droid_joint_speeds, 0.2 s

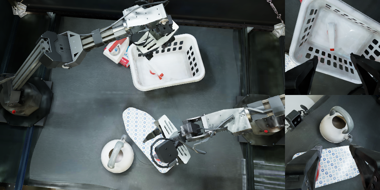R joints 17 -6 31 13 17 -36, -156 -39 171, -29 67 -68, 77 59 24, 49. L joints 21 44 -57 1 104 -115, 180 -36 177, 2 2 -100, 70 -72 0, 61. Camera -211 -6 956, 28 1 -96, 8 -100 1

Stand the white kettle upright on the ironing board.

[-0.18, 0.59, -1.02, 0.10, 1.13, -0.50, 0.22, 0.00, 0.00, -0.01, 0.00, 0.00, 0.00, 0.00]
